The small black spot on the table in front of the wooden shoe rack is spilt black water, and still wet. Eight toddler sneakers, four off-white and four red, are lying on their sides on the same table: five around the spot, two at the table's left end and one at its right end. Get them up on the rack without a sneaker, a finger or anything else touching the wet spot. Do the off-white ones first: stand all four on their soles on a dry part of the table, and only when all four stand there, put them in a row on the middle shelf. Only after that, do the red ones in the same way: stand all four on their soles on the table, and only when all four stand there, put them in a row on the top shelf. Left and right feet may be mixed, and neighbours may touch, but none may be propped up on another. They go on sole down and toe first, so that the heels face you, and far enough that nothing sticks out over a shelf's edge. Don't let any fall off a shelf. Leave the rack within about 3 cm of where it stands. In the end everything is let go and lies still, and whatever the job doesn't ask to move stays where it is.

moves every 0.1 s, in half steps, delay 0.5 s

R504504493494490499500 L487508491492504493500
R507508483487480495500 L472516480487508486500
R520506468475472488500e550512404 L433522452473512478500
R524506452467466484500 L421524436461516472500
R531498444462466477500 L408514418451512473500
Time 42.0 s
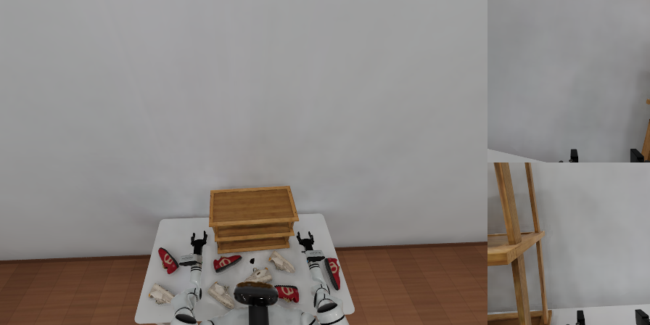C546 R595819406495513599600500505062e588762297 L433812402493506600597478508062e436759290

R526490444460466473500 L411502412445508476500
R514474441464468471500 L429490404443502480500
R509472441461470472500 L433482402441496488500
R499466440460470469500 L454480397440488490500
R496460445460472464500 L459472400441484495500
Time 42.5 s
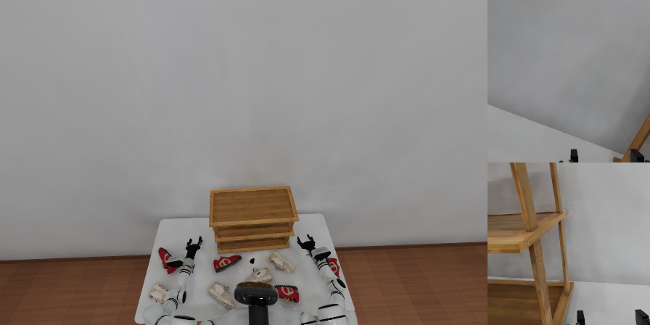C546 R593822397469539587594502533062e602757286 L424817390510532594590456506062e413747280

R483452443461472463500 L478484378437476490500
R475446445462472461500 L473486371437474498500e492400502
R460446444464474457500 L476474373445470497500
R449448443463478455500 L483470370446466495500
R436450442465478456500 L485470366446466495500
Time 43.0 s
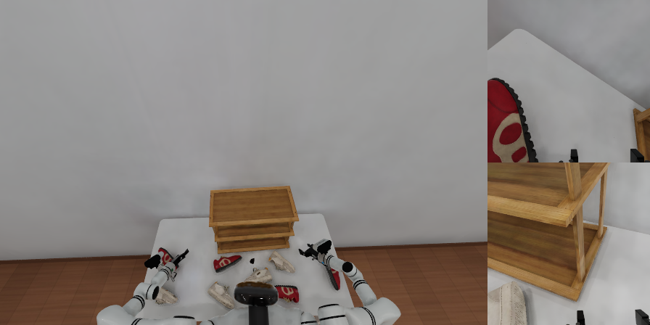C546 R589819378462576552584504555062e625730289 L413812366515574566578450538062e393715273

R431454444468482455500 L489468371448464494500
R436466454474484465500 L490474401462470495500
R447476468482486474500 L494480428472480496500
R475490484492494486500 L496490466487490499500
R487496495 L498496492
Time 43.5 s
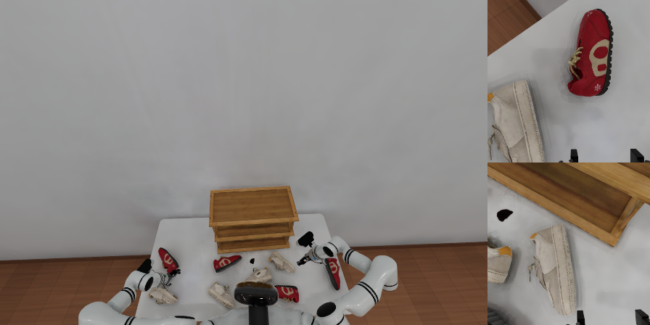C546 R580809359490599513575499566062e622703313 L409808330508597521557478579062e392695272

hold
hold
hold
R495516504 L493516505
R490532510 L485532506
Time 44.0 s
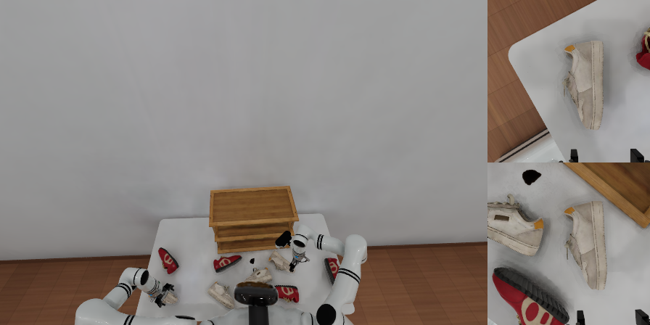C546 R571804351509600498570495572062e606701329 L408804314509600501543495590062e393689272

R480556516500502500500 L480554512501504498500
R474572522 L473570515
R475564516 L482562513499502497500
R478550511497502501500 L491546511
R488526505 L496524507
R496510500 L502508501
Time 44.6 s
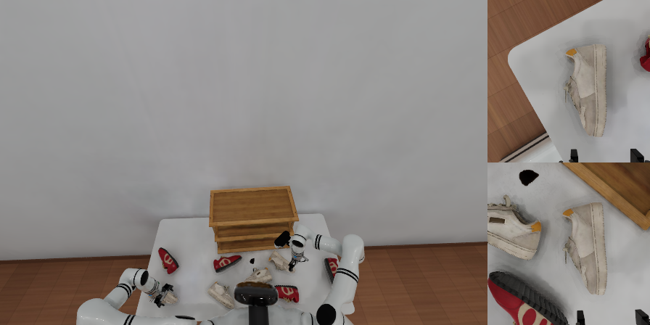C546 R569809354510600499570494571062e604705331 L405810315508600501545495589062e392693273

hold
hold
hold
R499508497 L501508498500502500500
R499516497500502500500 L502516496
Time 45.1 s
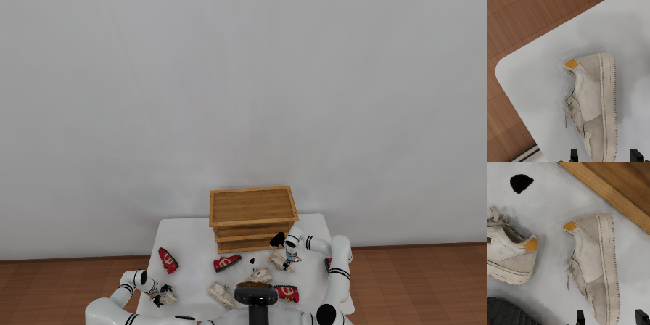C546 R566819357509600498571495570062e598713333 L401820317510600501545495589062e392703275

R500526496 L503526499500504500500
R502534496 L503532499
R502536496 L506536501
R502536496 L507536504
R502532496 L507532504
R500528496 L505528503
R499520497 L504520502
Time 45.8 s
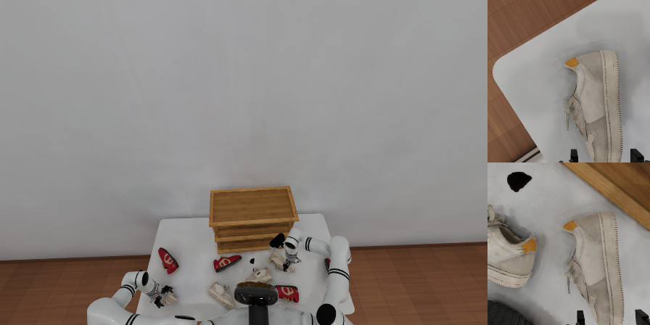C546 R566824356509600498572495570062e597716333 L402824316509600500547495588062e392706276

R499516497 L503514504
R500508500500502500460 L501508503502500501460
R500502500500502500460e503510495 L499504502502500501460
R500500500500500500460e505508496 L497502496500500500460
R501502498500500500460 L496502495498500499460
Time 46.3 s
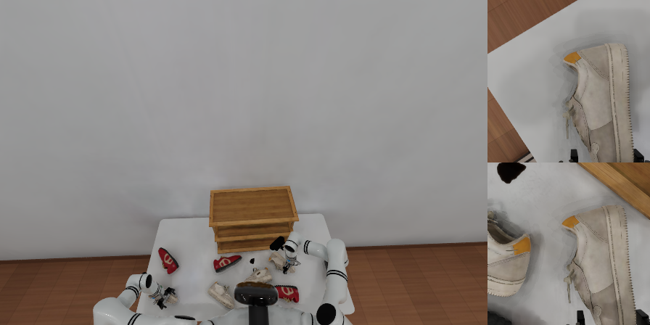C546 R566831356509600498572495569062e596721332 L403832316509600500547495588062e392712277

R500500500500500500460 L496502495497498501460
R500500500500500500460 L497502496499498502460
L496502495
L496502495
L496502495
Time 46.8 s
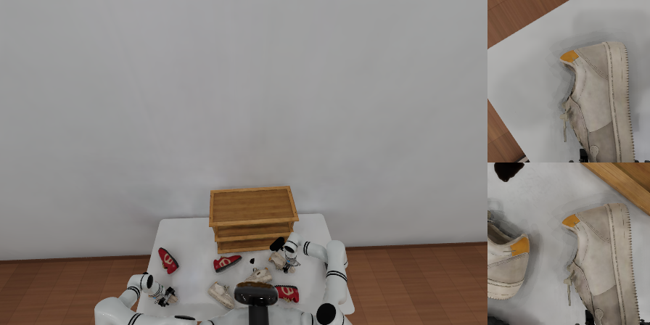C546 R567832356509600498572495569043e596723332 L403832317510599501548494588042e393713278

L496502495
L496502495
L496502495
L496502495
L496502495
R500488500 L496490495
R501476498 L494476494500502500490
R512458500498490499490 L483462498506518506490
R521448500496480495490 L472454501510530510490
R539446499490466492490 L453454502515548518490
R549446497487454491490 L442458502520562522490
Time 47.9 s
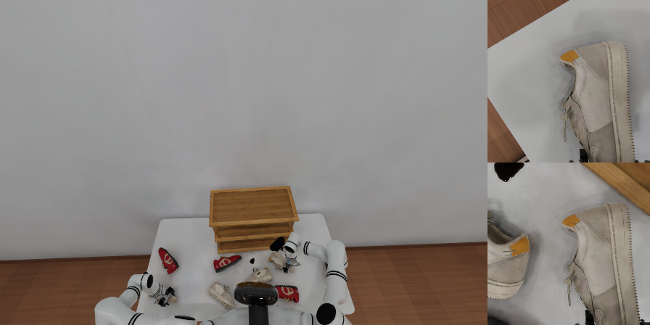C546 R567832355509600498572495569043e597721332 L403832317509600501547495588042e392711277

R560442499484446487490 L440466501521566523490
R563440498481438485490 L440470501520568525490
R564444503476436482490 L446476502521568528490
R561450509473434483490 L451480505521566528490
R555460512471434482490 L458488502520566529490
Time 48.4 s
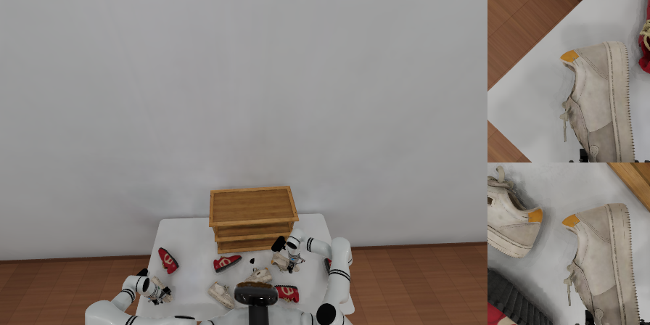C546 R574821354515599493551498586043e599714332 L396822318501599510577493564042e392702272

R550468509469436481490 L462492502519564531490
R542482507469436481490 L472500501518566533490
R540492506469436481490e470530509 L475504504520564534490
R532508499469436478490e468546505 L481512497519562536490
R530522491467438477490 L485516494520560538490
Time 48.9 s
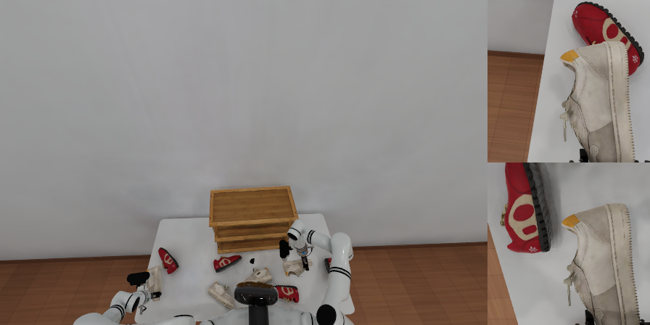C546 R591808354537592486491518598043e596709335 L383816320490594533599509504042e392696261

R521536487465436476490 L494522494520558538490
R517540489465436476490 L499526493519554540490
R508550486465436476490e465580485 L507526499522554544490
R506556485467438477490e472588476 L513528498522552544490
R506562472469446478490 L517534498519546540490
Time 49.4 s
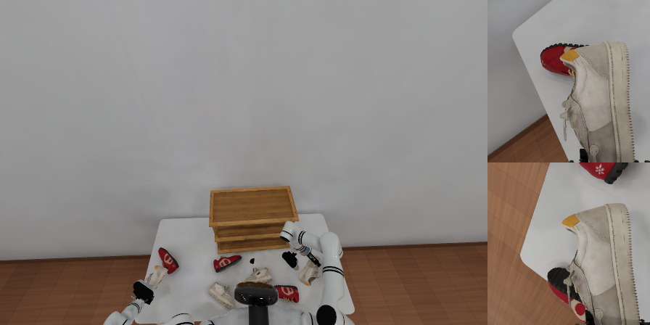C546 R601807355561579490445551567043e587715336 L376816323487581557574546451042e396705247

R504560477472450480490 L517534502518540537490
R498554487482466488490 L515534506513526523490
R496548491491482495490e494556465 L514534508509512509490
R500532496496492498490e505544471 L507522508504506505490
R505520487 L505516507
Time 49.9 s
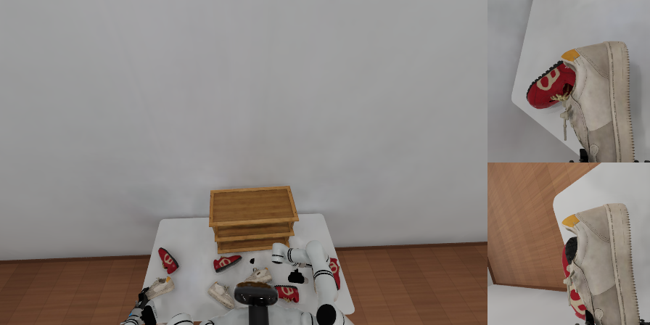C546 R606819352578562509437577512043e579731333 L376822323490565576516576437042e404724237

R503506495 L502504505
L503500504
hold
hold
hold
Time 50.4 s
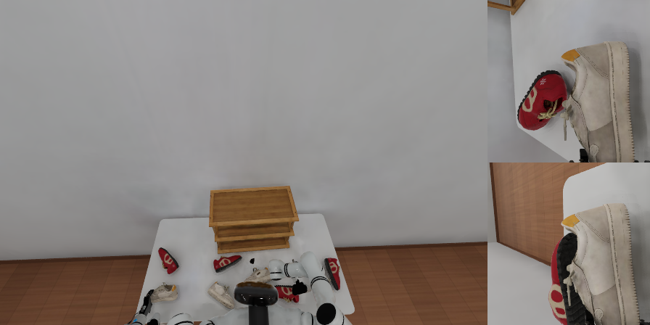C546 R606829351579559518441581494043e576742328 L378830323493559580498580441042e409736239

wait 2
R500502500500500500514 L502500501503500499514
R498502499500500500506 L500502500502500501506
R492506498500500500514 L498504492500498500515
R488508498500500500508e497524480 L498506487498498499510
R473506494500500500509e490530476 L498506471498498499510
R470506484498502499505 L499506456500498500505
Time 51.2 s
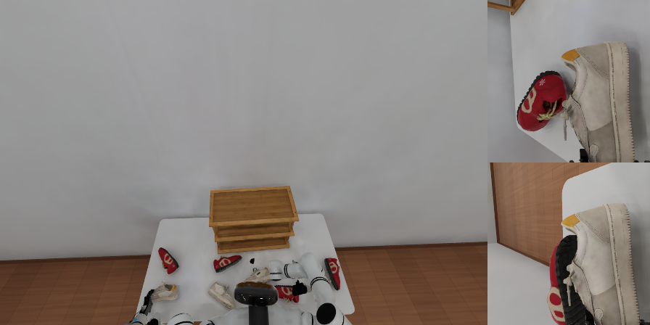C546 R606829351579559518441581494043e576743327 L378830323494558581498581441042e409737239

R456502485 L499500444
R449492488 L498490442
R452470487501504503500e488502498 L505466450496498500500
R459450487500506504500e501492507 L517446461492500498500
R481440476500522509500 L550448475484500491500
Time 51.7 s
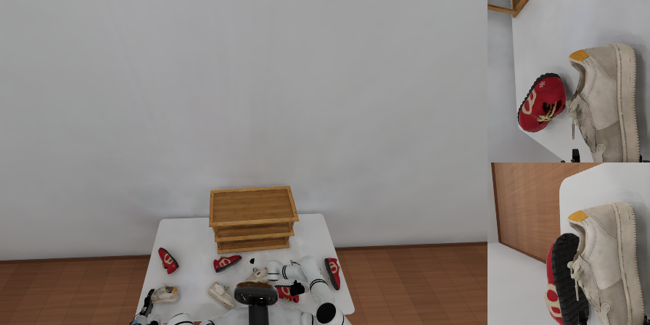C546 R602830350579558518442581494060e574746324 L379830320494558581498581442061e410736237

R494438469504538514500 L579460484475500486500
R514442458506552515500 L612470500468500483500
R525450443504560518500 L621480507462500481500
R547458428504564514500e593456510 L629486523464502482500
R560464416505566512500e609454496 L623490534467502484500
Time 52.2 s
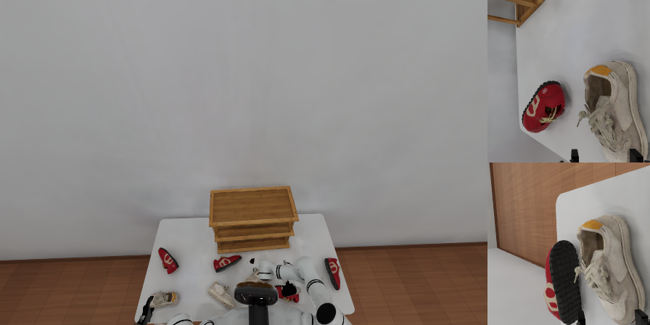C546 R591821345578562510438579499061e573745325 L386821312496562579502579438061e410725230

R569474412505566507500 L629490544467502484500
R578484404505566503500 L630492551469502485500
R563494414504552500500 L630490558473502487500
R550496434501538498500e570464468 L636490556471502486500
R524500465500518500500e538460493 L644488554473502487500
